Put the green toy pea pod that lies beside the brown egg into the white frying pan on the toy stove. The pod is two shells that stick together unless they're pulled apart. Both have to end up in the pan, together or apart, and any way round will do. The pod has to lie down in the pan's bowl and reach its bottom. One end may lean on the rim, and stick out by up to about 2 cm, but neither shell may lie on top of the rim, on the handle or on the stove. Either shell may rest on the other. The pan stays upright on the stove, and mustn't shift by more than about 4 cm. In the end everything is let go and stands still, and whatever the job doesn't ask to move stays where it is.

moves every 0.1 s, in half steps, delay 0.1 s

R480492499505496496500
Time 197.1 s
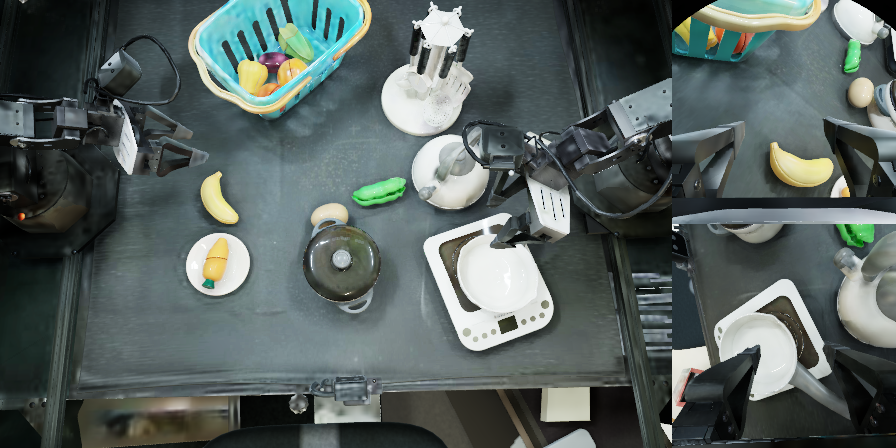C574 R555677300453585477511532594063 L449678332580557520450543575063

R463486496507490490500
R423470495515482485495
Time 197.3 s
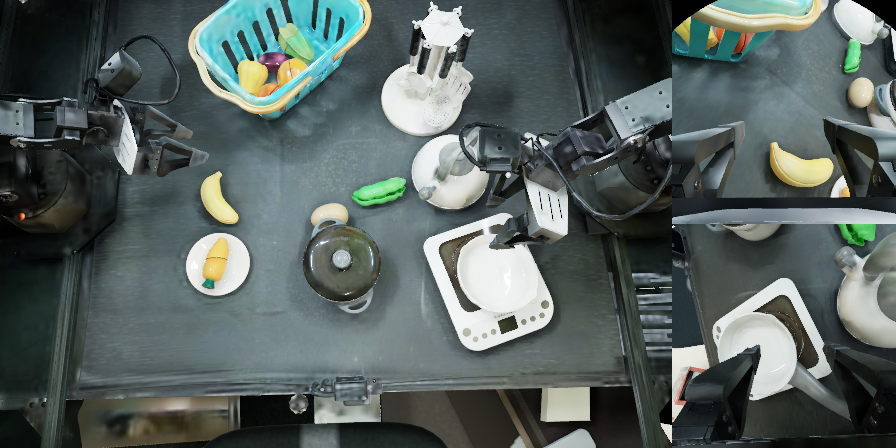C574 R554677299455587477510530595063 L449678332580557520450543575063

R395462501518476478495
R383470515522474476495
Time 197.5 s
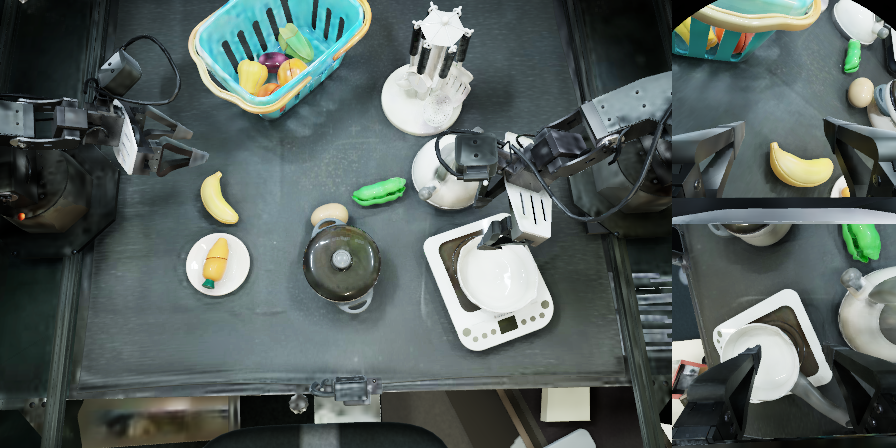C574 R550676299460589478507527596061 L449678332580557520450543575063

R382480530523472474500
R392502553522472476500
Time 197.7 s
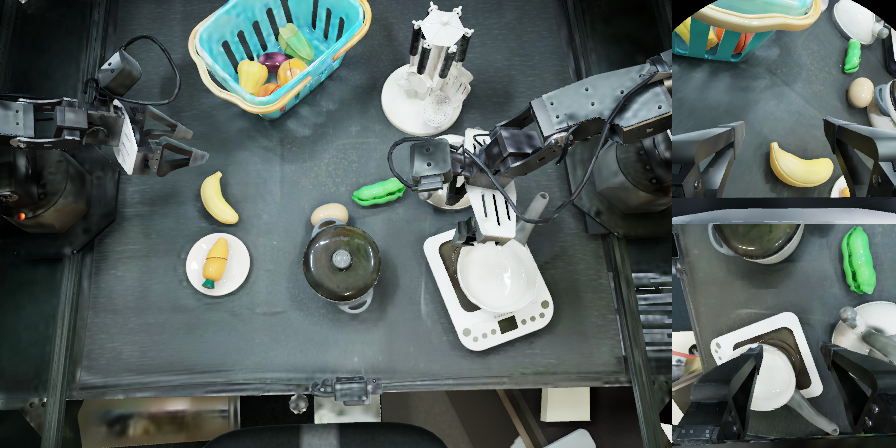C574 R538674300472594482498518598057 L449678332580557520450543575063

R402518570522474476500
R419532579520478479500
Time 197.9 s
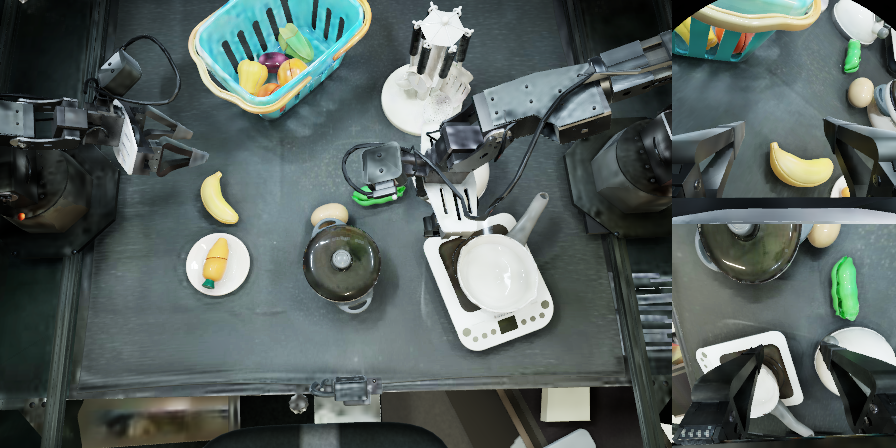C574 R529675304482597487490511599056 L449678332580557520450543575063

R435538579518480483500
R456538565514484487500
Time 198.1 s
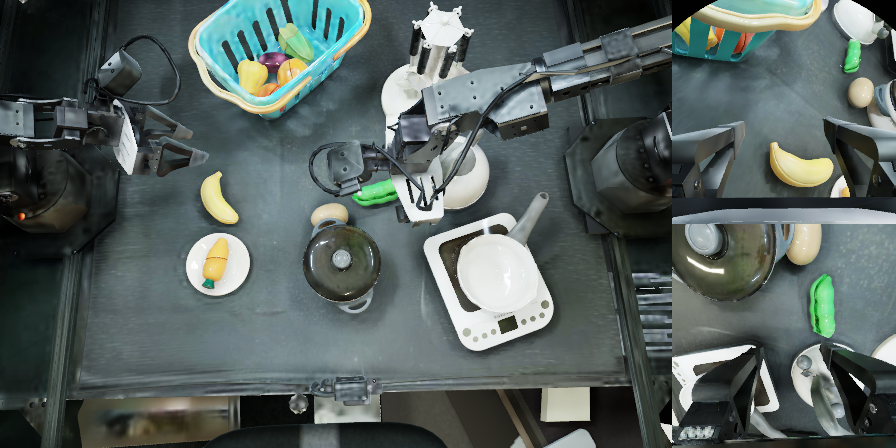C574 R524678309489599491485507599056 L449678332580557520450543575063

R468534551512488490500
R479520532507492495500
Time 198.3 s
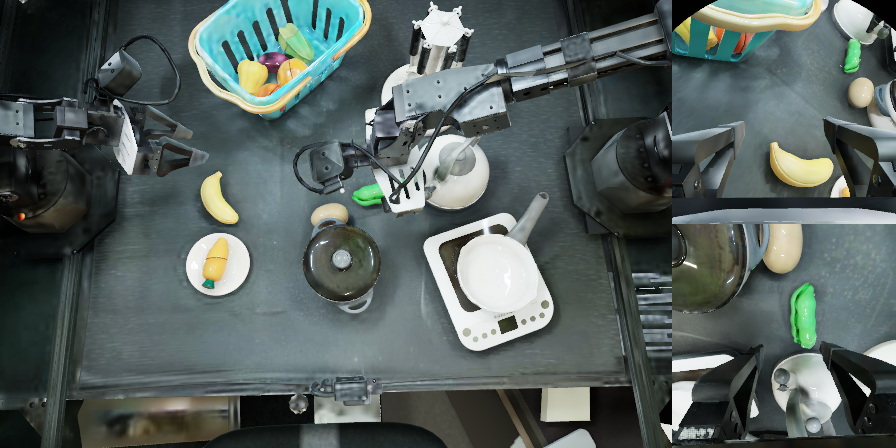C574 R520685316496600496479503598056 L449678332580557520450543575063

R483510518505494498500
R488496510
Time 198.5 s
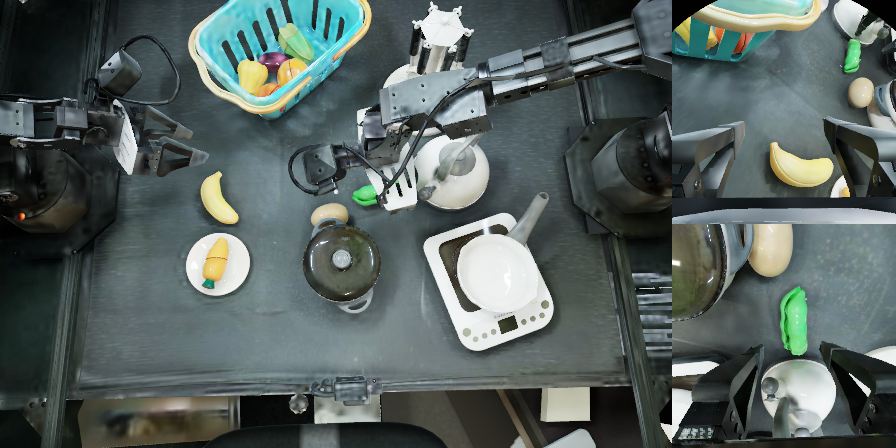C574 R519688319499600498476502597056 L449678332580557520450543575063

R488490505
R489486503
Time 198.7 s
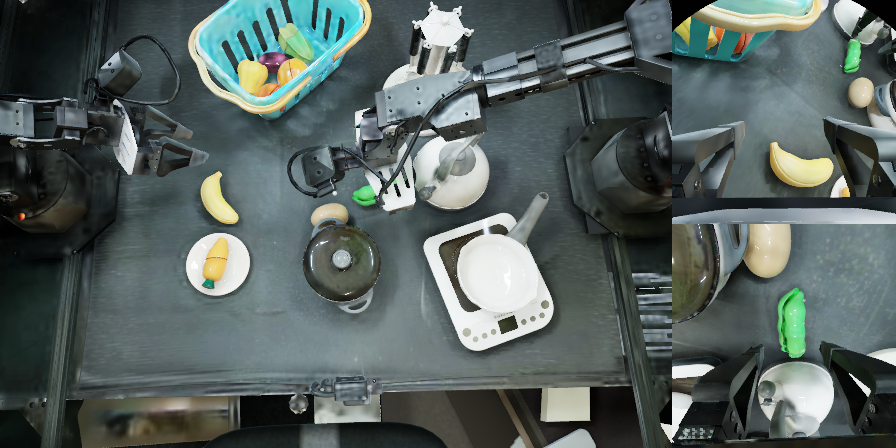C574 R519689319500600499475501597056 L449678332580557520450543575063

R489484503
R489484503
R489484503
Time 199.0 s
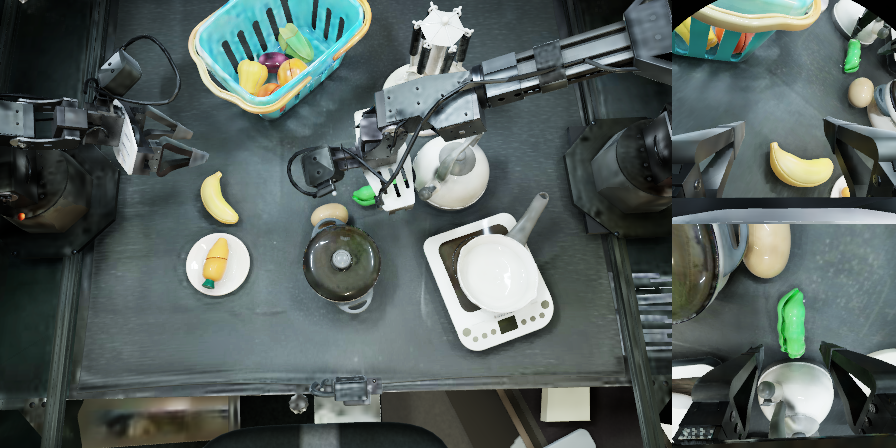C574 R519689319499600499475501597056 L449678332580557520450543575063

R492486502
R494490503
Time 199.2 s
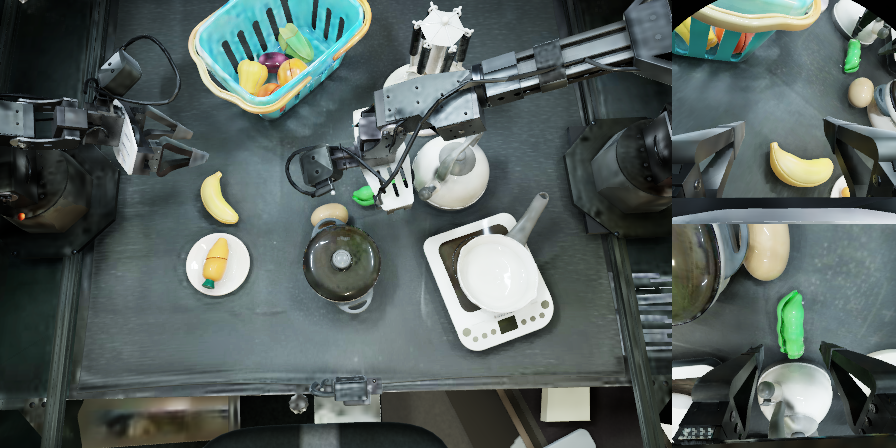C574 R519688319499600499475501597056 L449678332580557520450543575063

R496492503
R499492502
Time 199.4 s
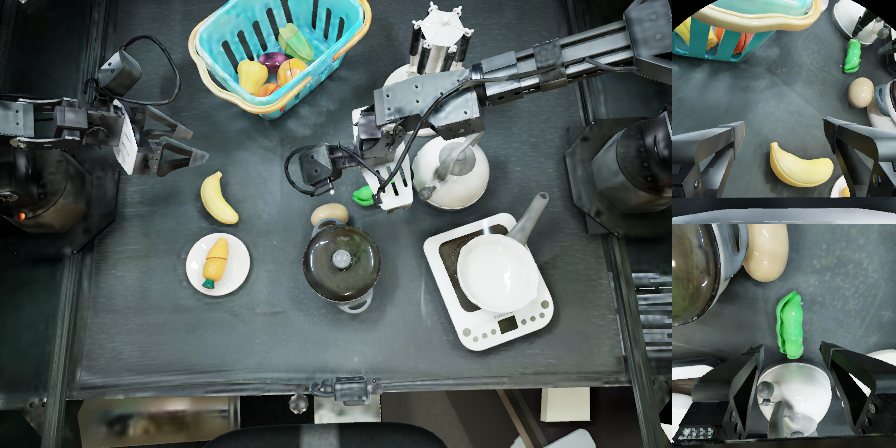C574 R518688319499600499475501597056 L449678332580557520450543575063

R498492499
R498496499
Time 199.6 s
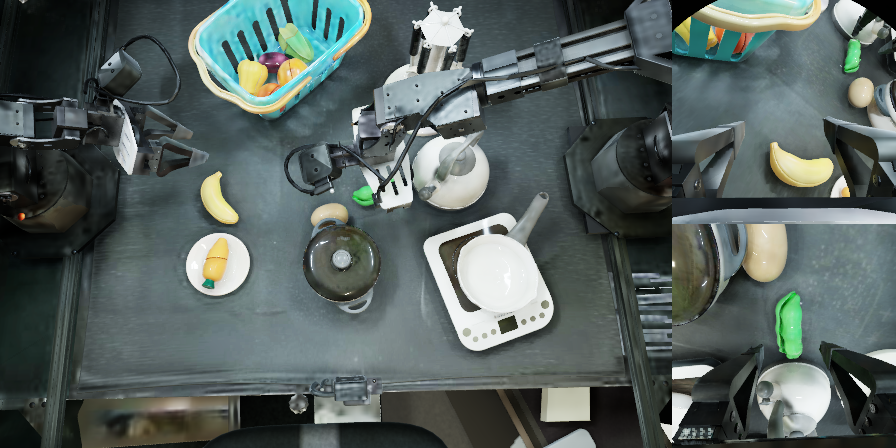C574 R518688319498600499475501597056 L449678332580557520450543575063

hold
hold
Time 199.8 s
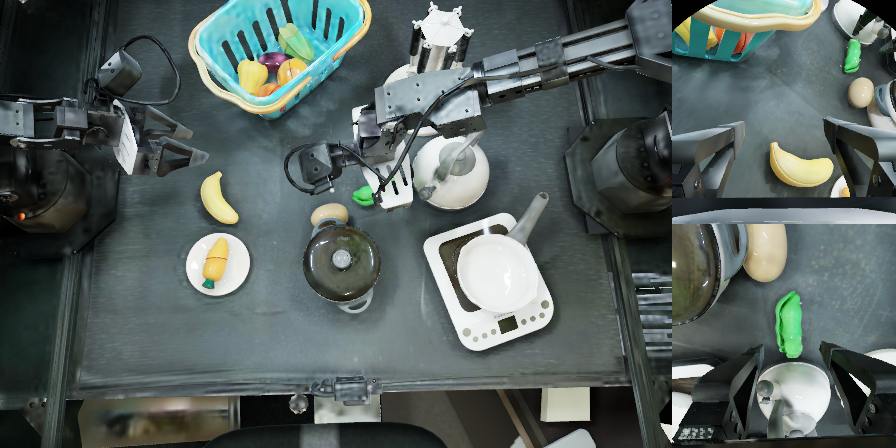C574 R518687319498600499475501597056 L449678332580557520450543575063

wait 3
R504520500
R510542498
R514562499501502498500
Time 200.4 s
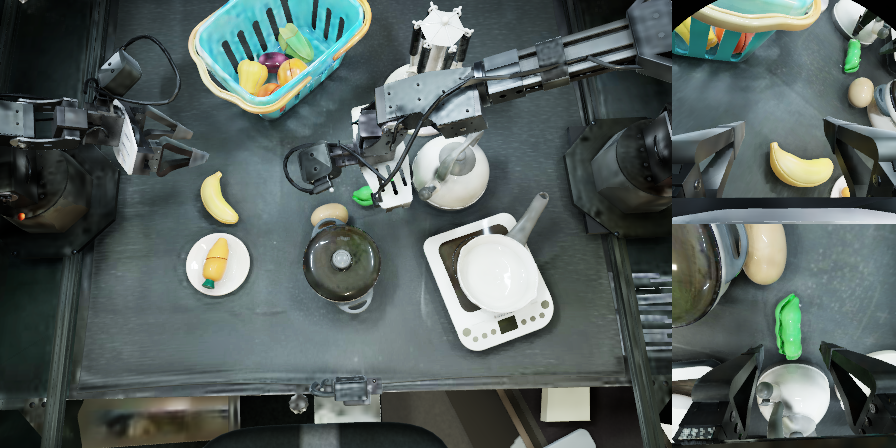C574 R517688319496600499475500597056 L449678332580557520450543575063

R519574499
R519568499501502494495
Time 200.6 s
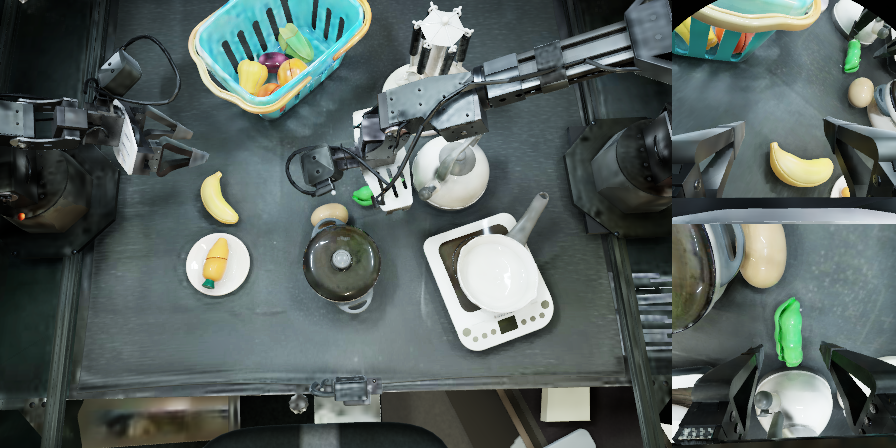C574 R517690319495600499475500597056 L449678332580557520450543575063

R517554498499502493500
R514540499499500493486
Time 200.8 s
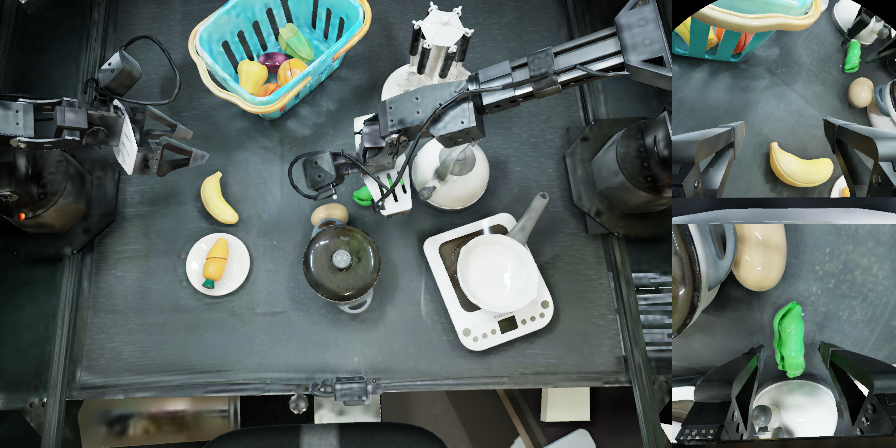C574 R518696320494600499476500597053 L449678332580557520450543575063

R514534499499500493488
R514526499501500494482
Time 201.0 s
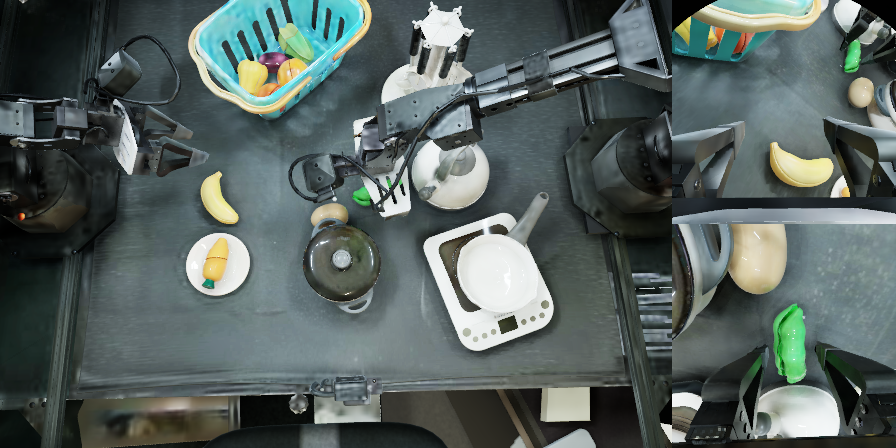C574 R518697320494600499476500597044 L449678332580557520450543575063

R516522500501502494487
R516518500499500493483
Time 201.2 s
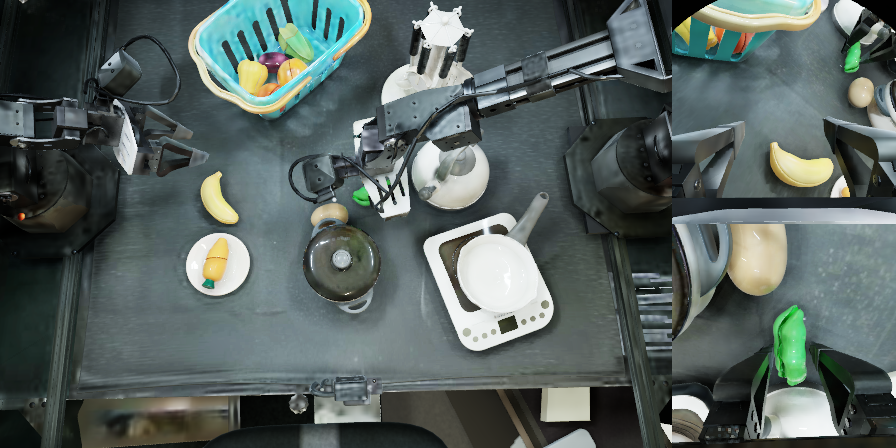C574 R518698320494600499476500597032 L449678332580557520450543575063

R516516500499500493489
R510500498501500494491
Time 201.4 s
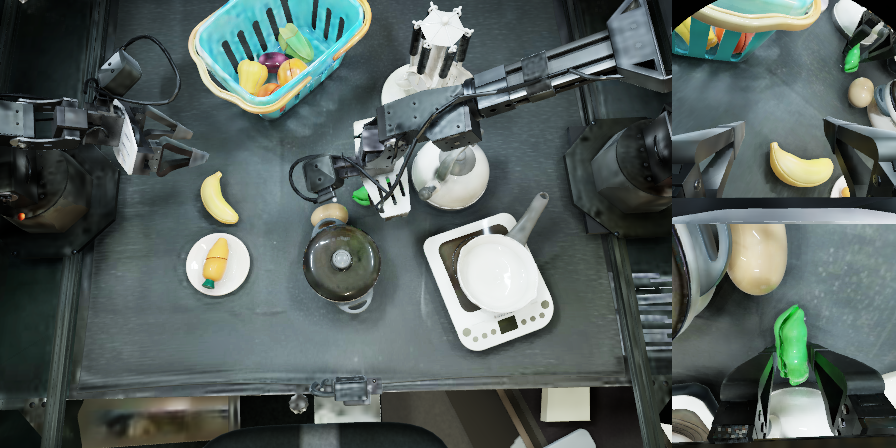C574 R518698320494600499476500597027 L449678332580557520450543575063

R504486497501500494491
R498468490500500496491
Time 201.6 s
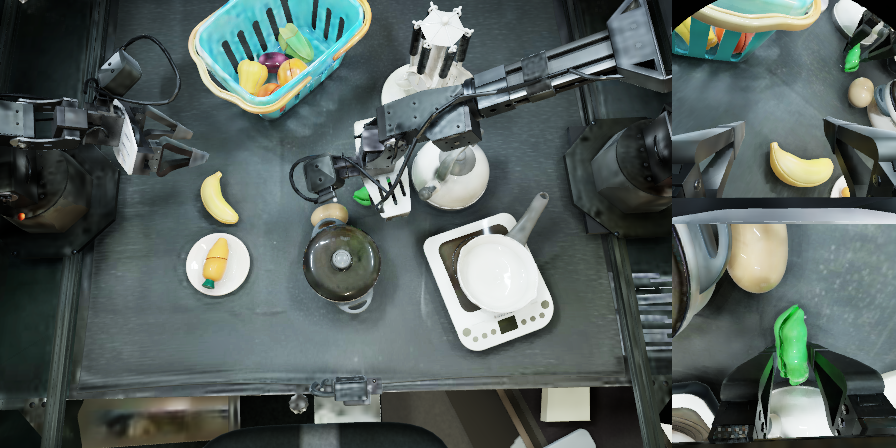C574 R518697320496600499476500597027 L449678332580557520450543575063

R494452481
R494448477
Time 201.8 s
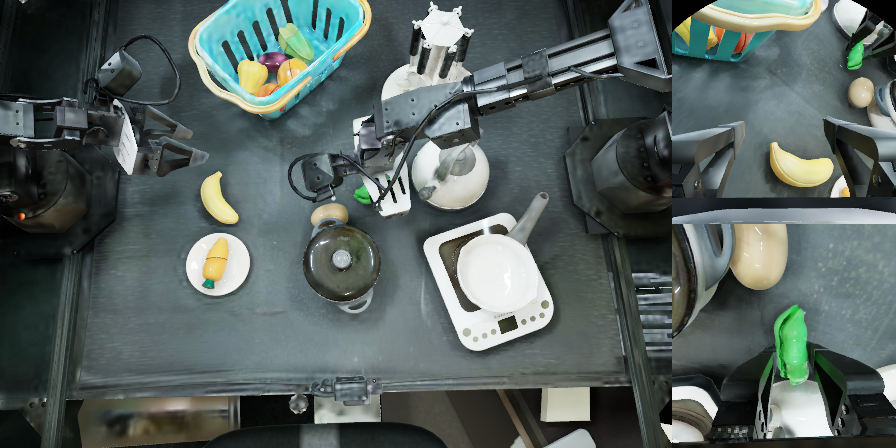C574 R518695319497600499476500597027 L449678332580557520450543575063

R494454472
R496472478
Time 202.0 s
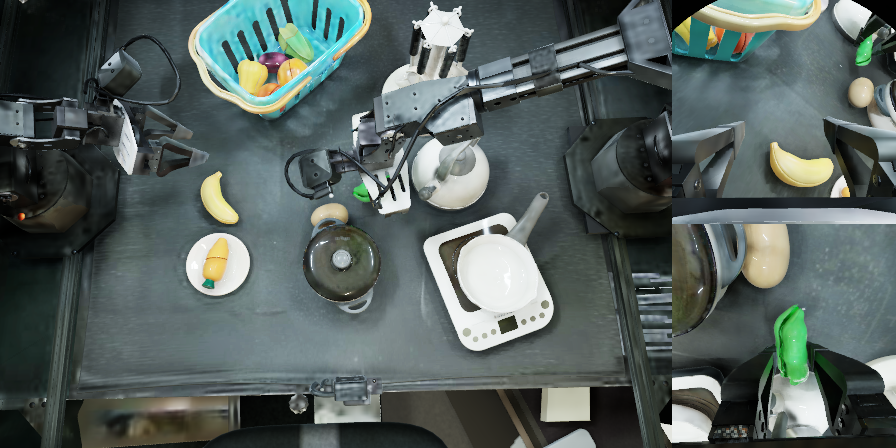C574 R518690318497600499477500597027 L449678332580557520450543575063

R500488484
R500496491
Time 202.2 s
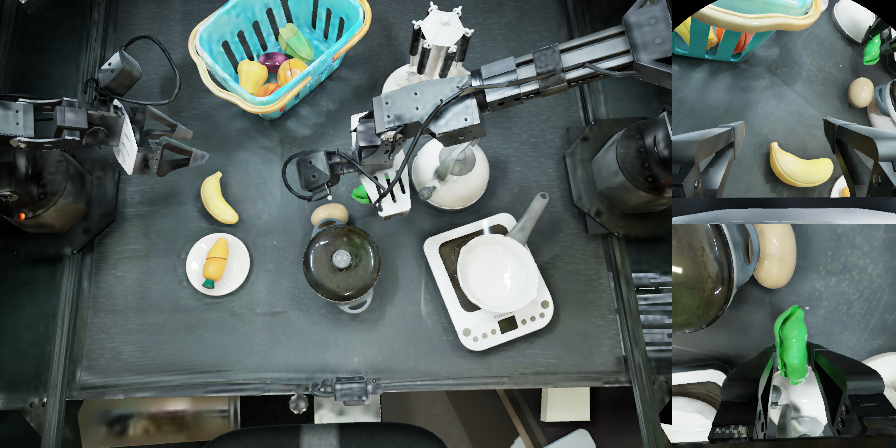C574 R517688317497600499476500597027 L449678332580557520450543575063

R499498493
R500500491
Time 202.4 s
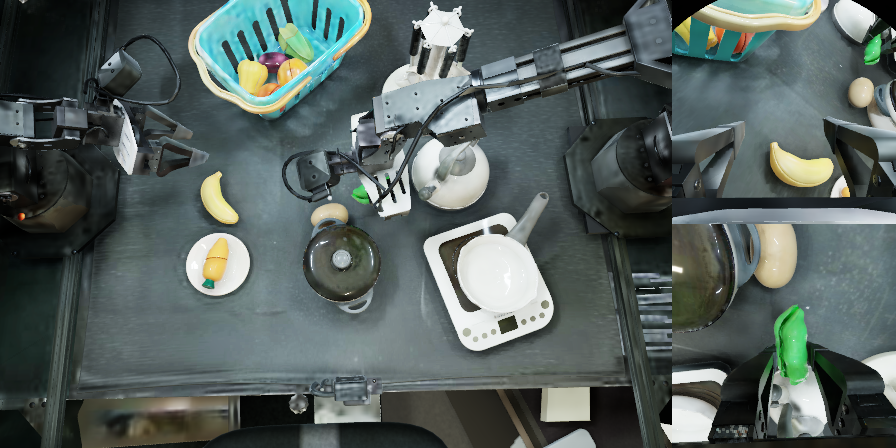C574 R517688317497600499476500597027 L449678332580557520450543575063

R500500491
R499498493
R502500496
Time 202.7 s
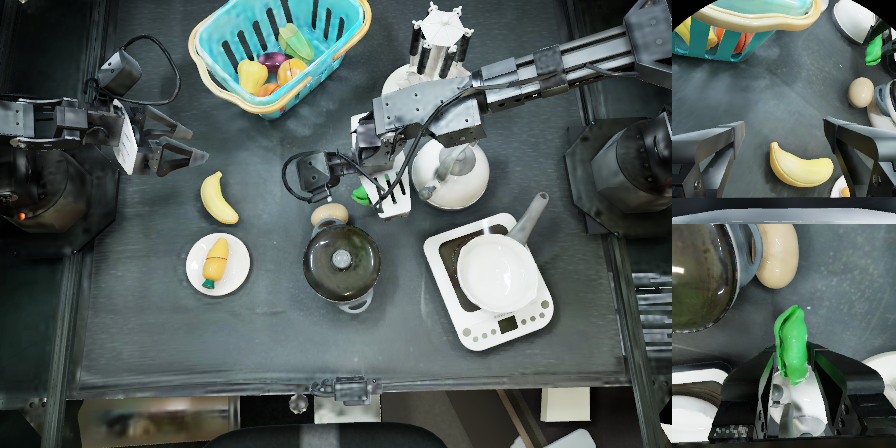C574 R517688316497600499476500597027 L449678332580557520450543575063

hold
hold
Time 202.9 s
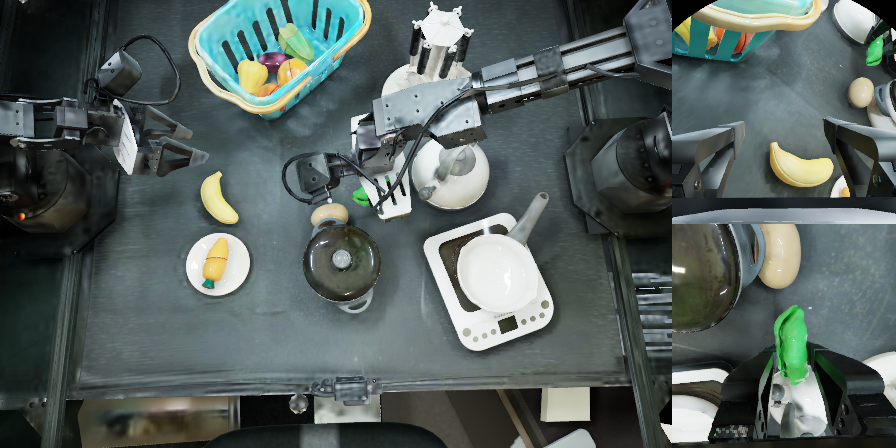C574 R517687316497600499476500597027 L449678332580557520450543575063

hold
R505484491
R506464480
R529440459
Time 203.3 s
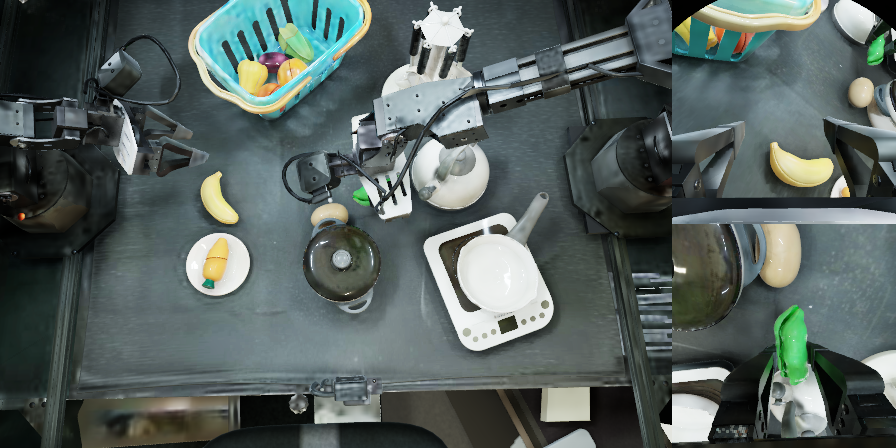C574 R518686315498600499476500597027 L449678332580557520450543575063

R549424442
R578426431
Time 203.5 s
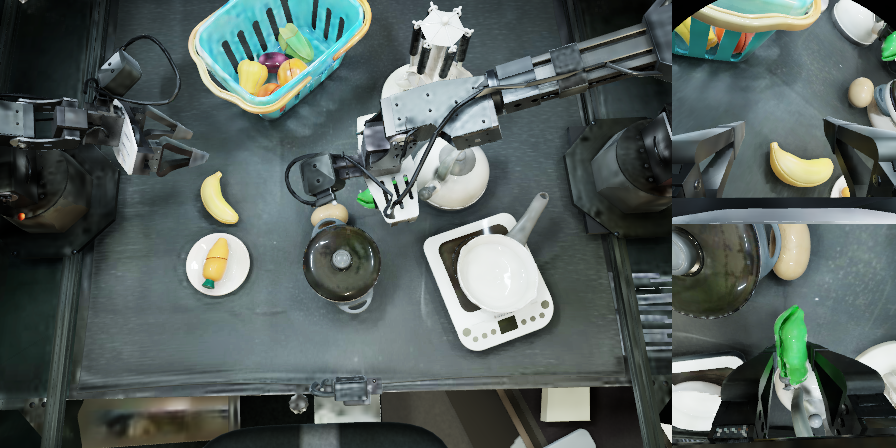C574 R520680311497600499477500597027 L449678332580557520450543575063

R603440426
R617466429
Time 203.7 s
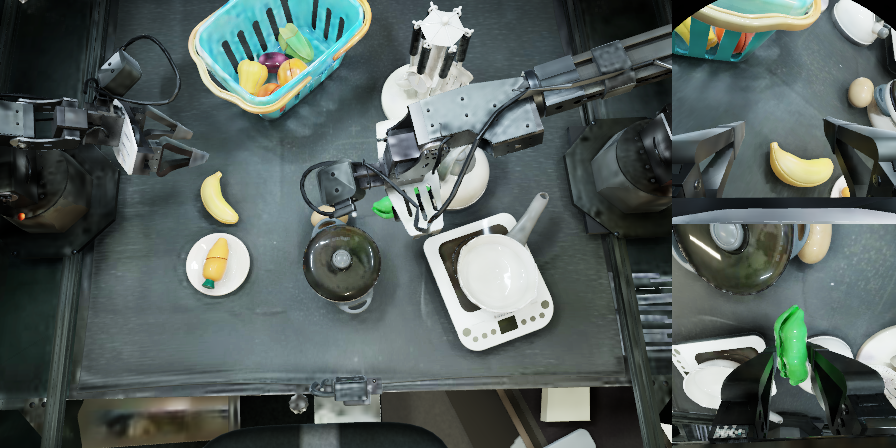C574 R526672305496600498477501597027 L449678332580557520450543575063

R623488432
R613516438
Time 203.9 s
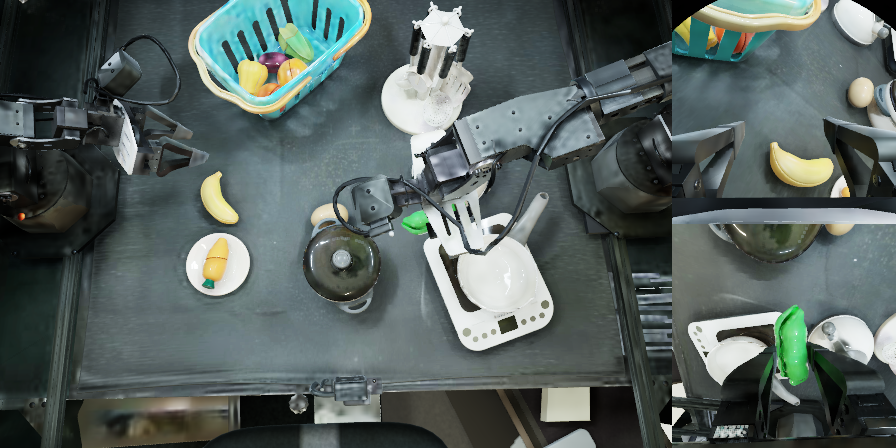C574 R536668298495600498477501597027 L449678332580557520450543575063

R603536444503498495490
R585556459503498495490
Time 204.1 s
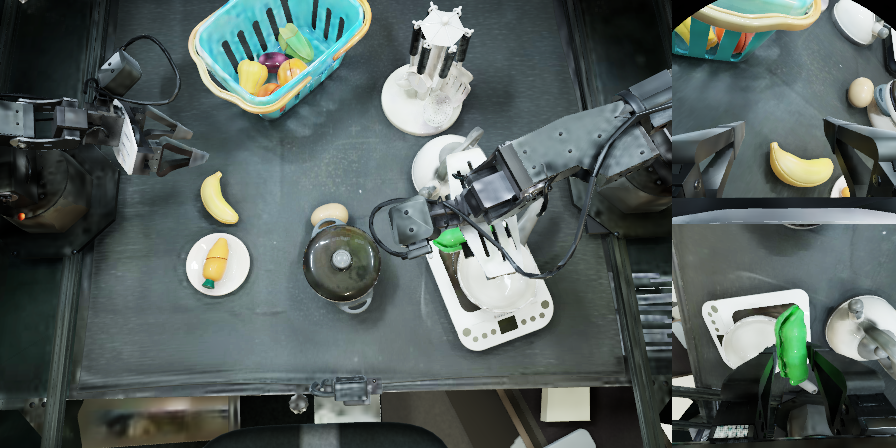C574 R546669292496600498477501597027 L449678332580557520450543575063

R572570471
R550574483
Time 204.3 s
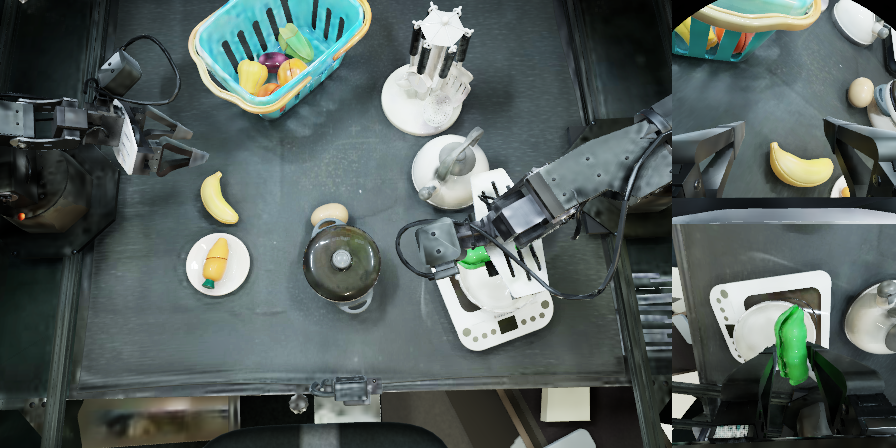C574 R553673287496600497476502597027 L449678332580557520450543575063

R532574490
R520566497
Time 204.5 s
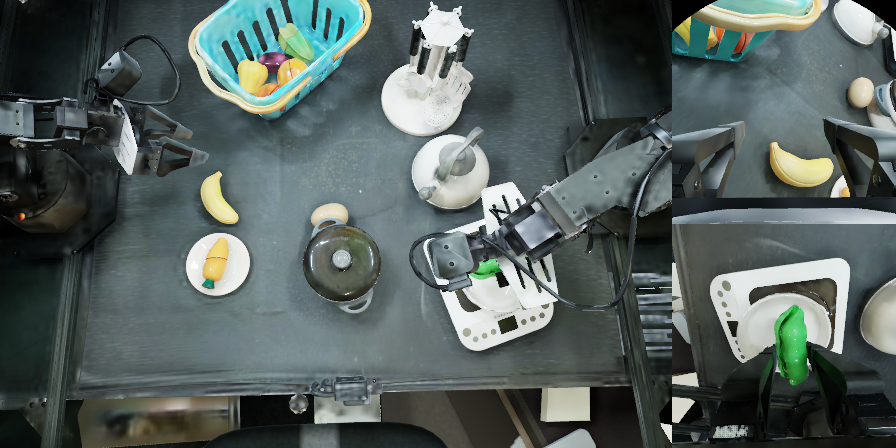C574 R556678285495600497476502597027 L449678332580557520450543575063

R515564501506500494490
R510550503506500494490
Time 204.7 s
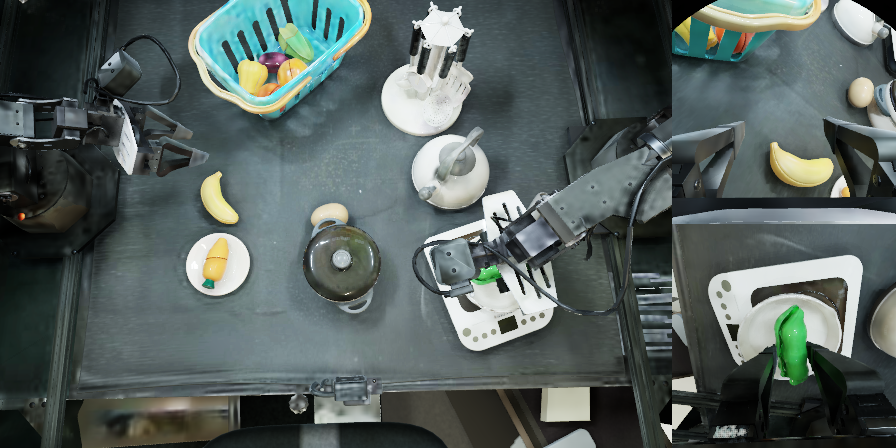C574 R557682284495600496476502597027 L449678332580557520450543575063

R507540504506500494490
R506530506506500494490
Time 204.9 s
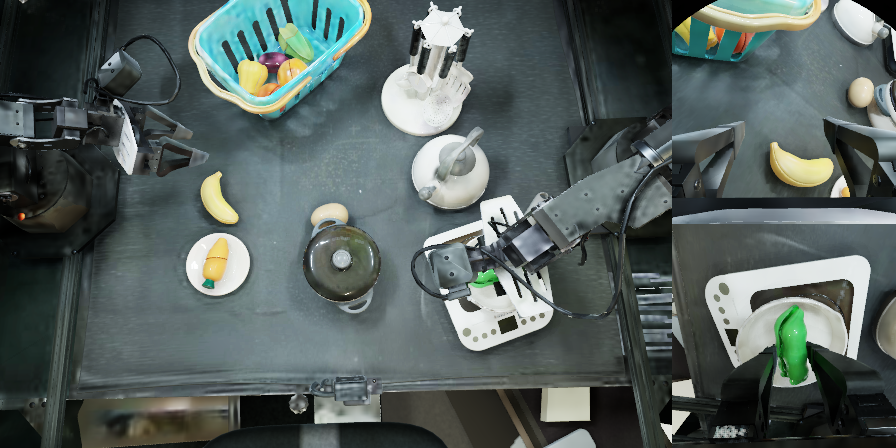C574 R557684284495600497477502597027 L449678332580557520450543575063

R510526507506498494490
R510522507505498496490
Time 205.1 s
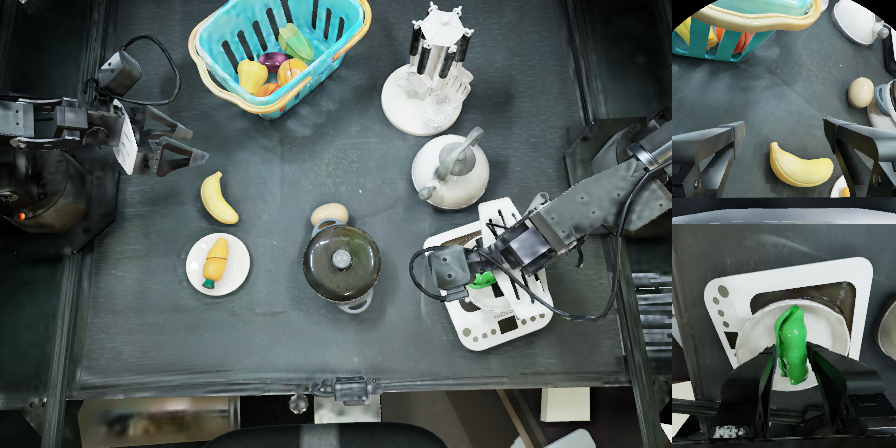C574 R557685283495600497477502597027 L449678332580557520450543575063

R511520508505498496490
R511520508504498493490
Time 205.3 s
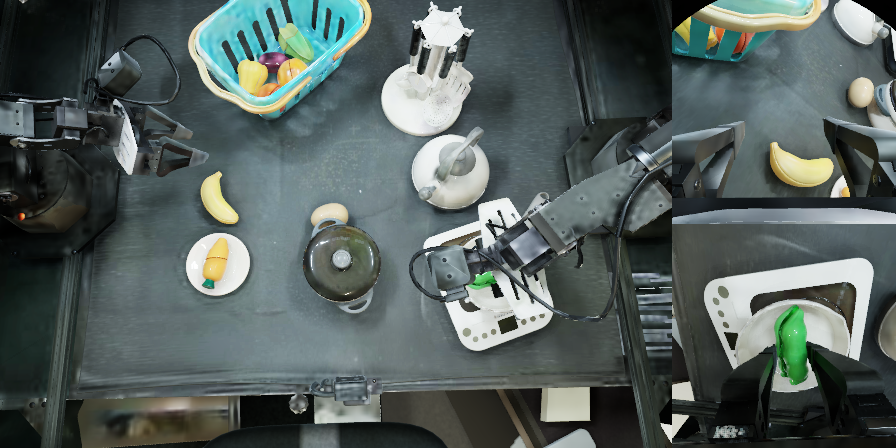C574 R557685283495600497477502597027 L449678332580557520450543575063

R509520509504500493490
R508514506
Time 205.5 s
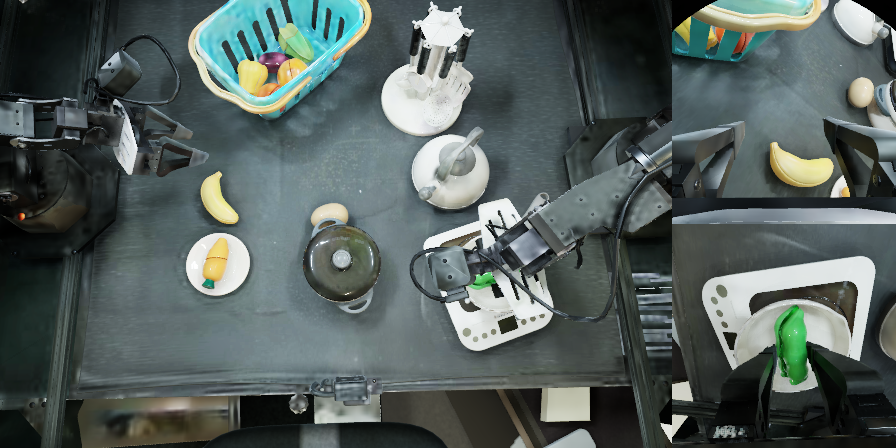C574 R557686283496600497477502597027 L449678332580557520450543575063

R506510506
R503506504
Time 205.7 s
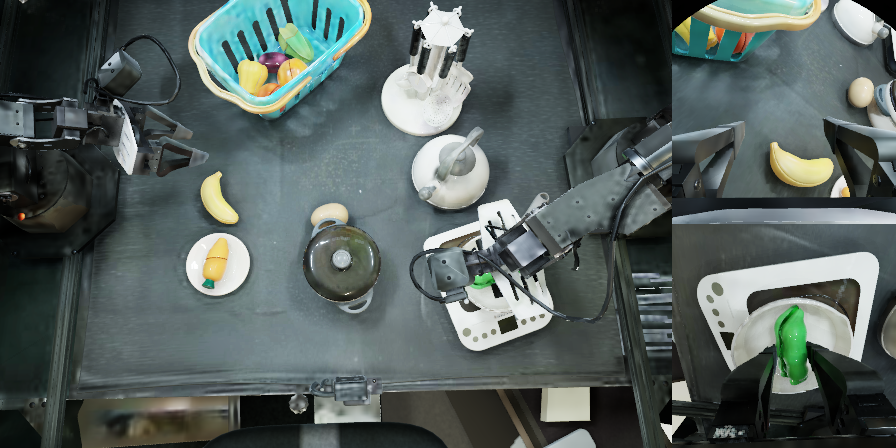C574 R558687284497600498477501597027 L449678332580557520450543575063

hold
hold
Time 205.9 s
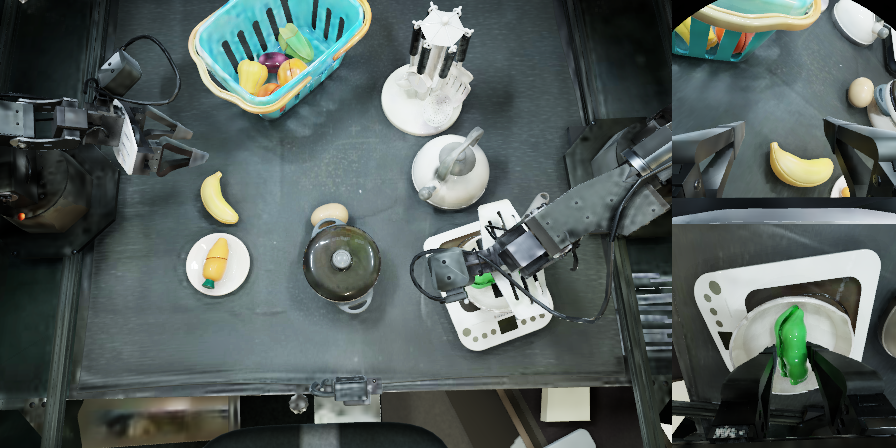C574 R558688284498600498477501597027 L449678332580557520450543575063

hold
hold
R499498502500500500514
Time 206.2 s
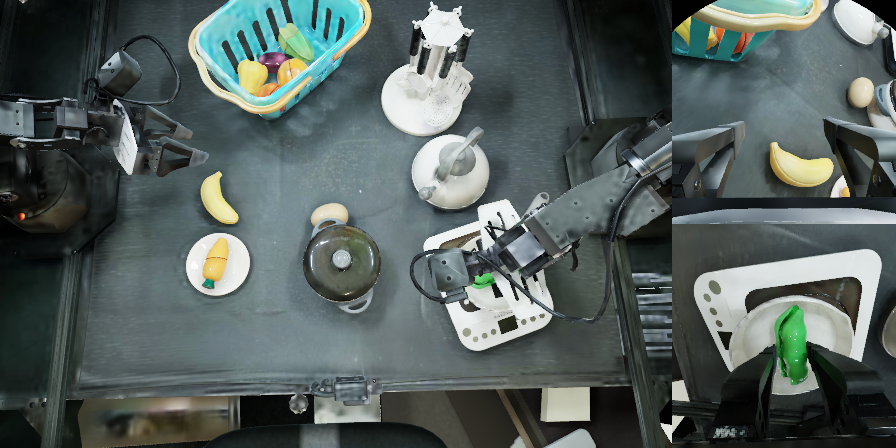C574 R558688284498600498476501597027 L449678332580557520450543575063

R499498502500500500505
R499496502500500500514
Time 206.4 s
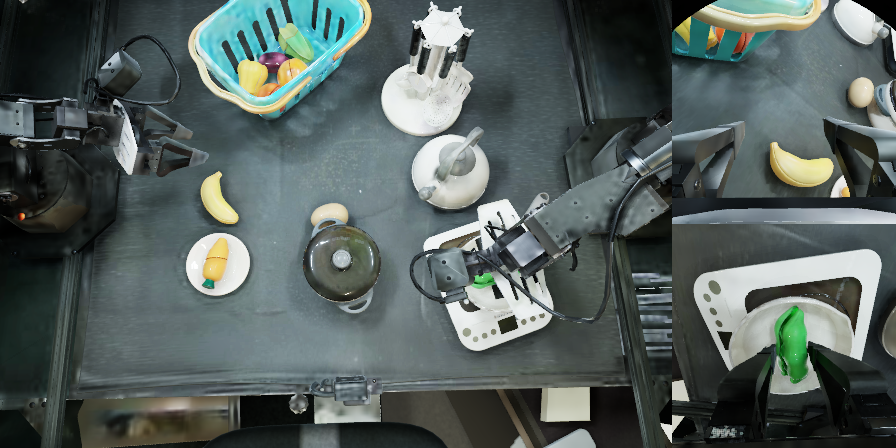C574 R558688284498600498476501597030 L449678332580557520450543575063

R500494500500500500509
R498476499499500502506
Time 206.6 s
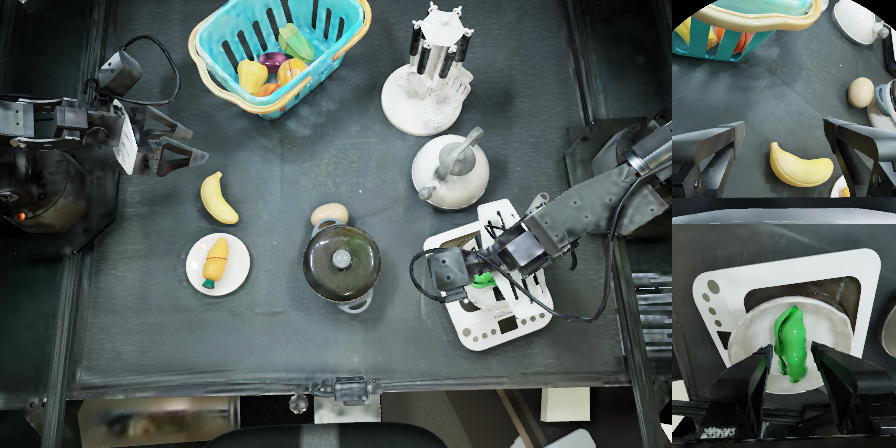C574 R558688284498600499476501597041 L449678332580557520450543575063

R498460499
R495430497
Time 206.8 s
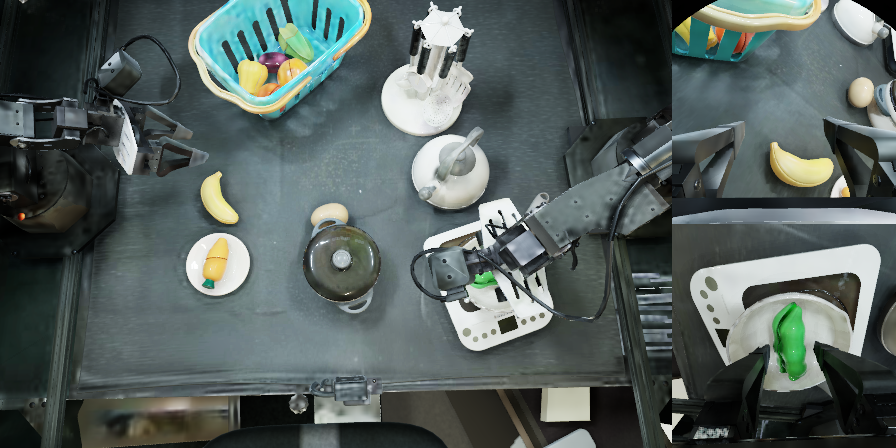C574 R559687285499600499476500597043 L449678332580557520450543575063

R491410495
R492410494
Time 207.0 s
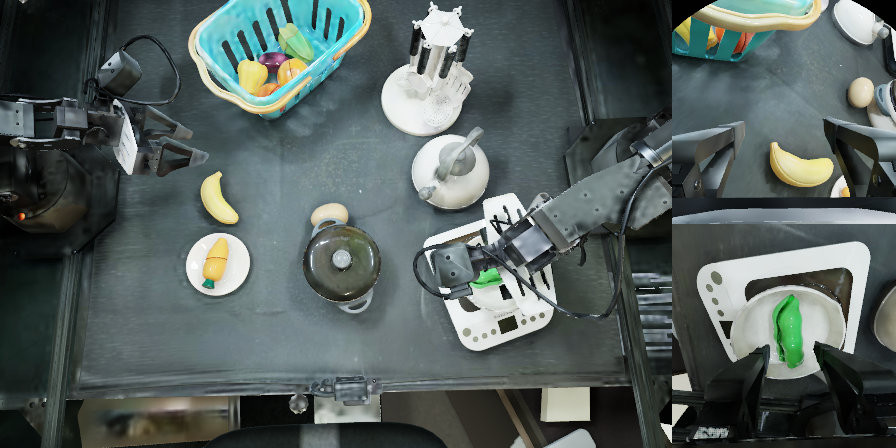C574 R559682285500600499476500597043 L449678332580557520450543575063

R492416494
R492444494
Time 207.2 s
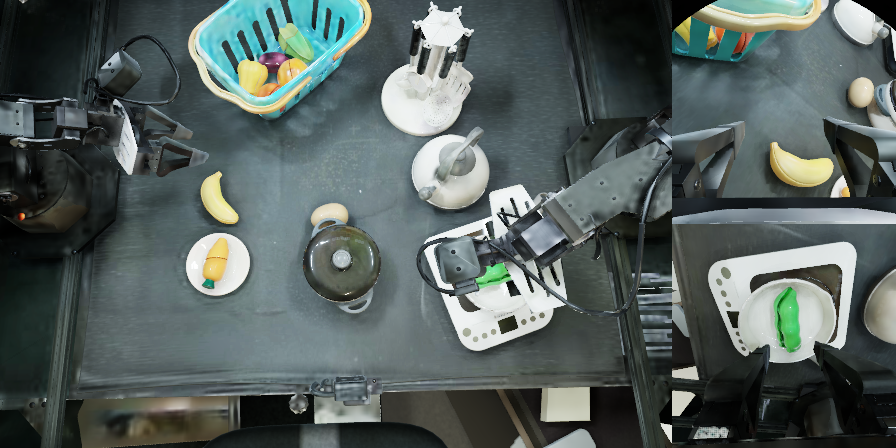C574 R559675285500600499476500597043 L449678332580557520450543575063

R492466494
R494482494
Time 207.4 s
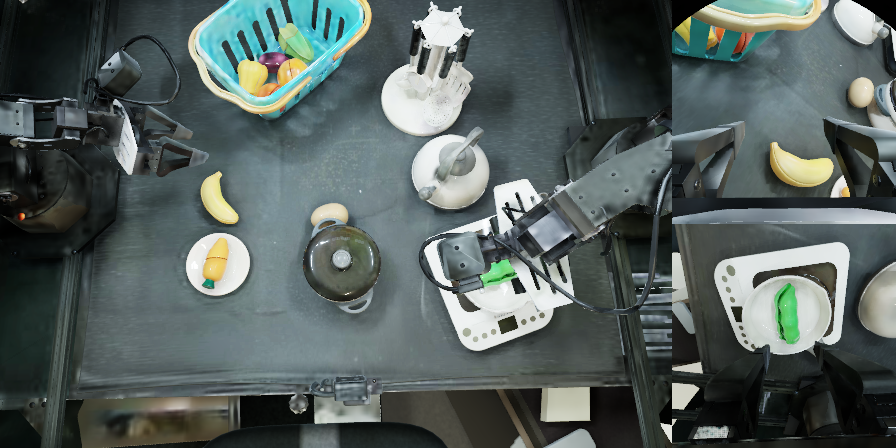C574 R559671285500600499476500597043 L449678332580557520450543575063

R492484494
R492484494
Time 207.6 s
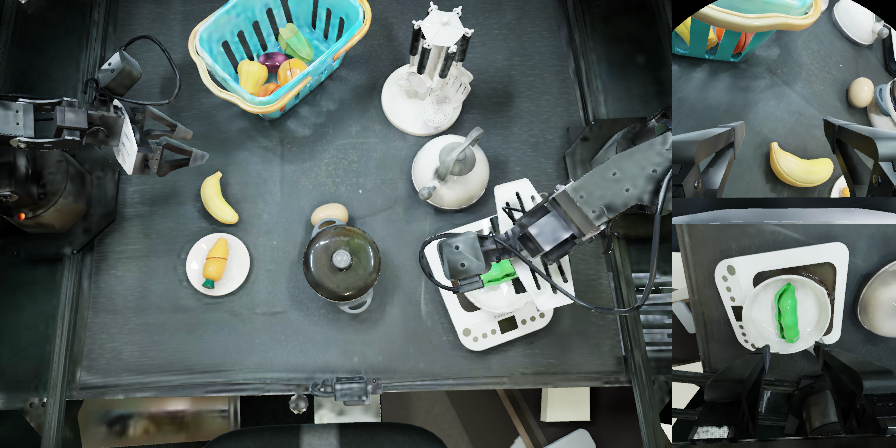C574 R559671285500600500476500597043 L449678332580557520450543575063

R494486494
R494490494
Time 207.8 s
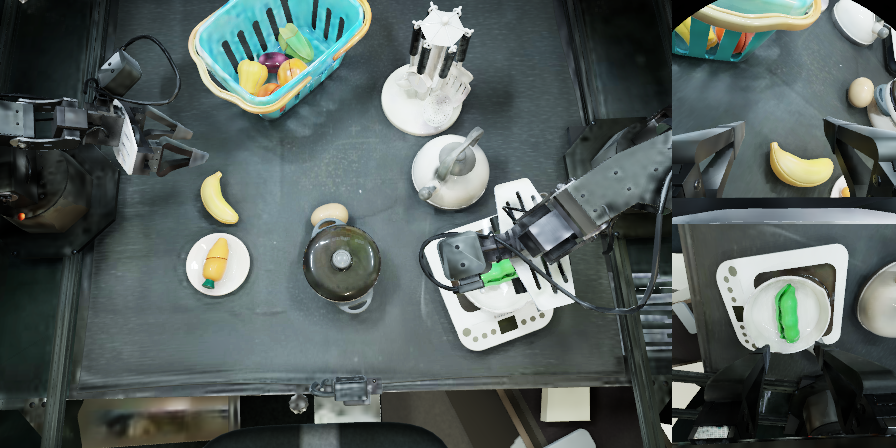C574 R559670285499600499476501597043 L449678332580557520450543575063

R495494497
R499496497
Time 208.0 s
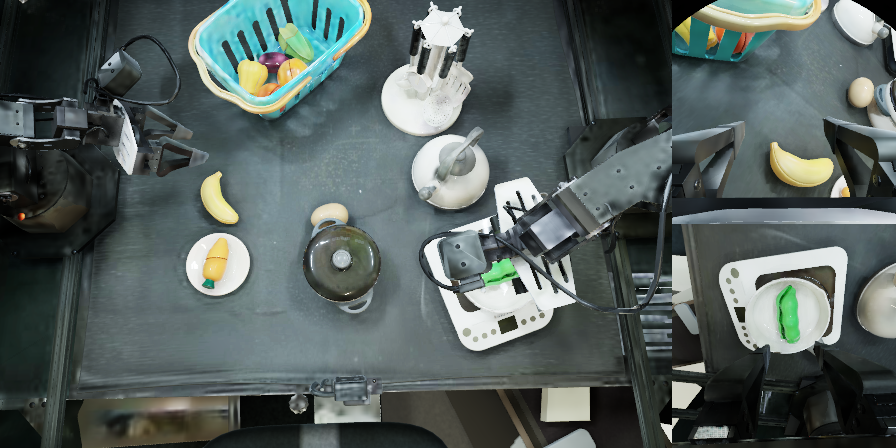C574 R558669284498600498476501597043 L449678332580557520450543575063

hold
hold
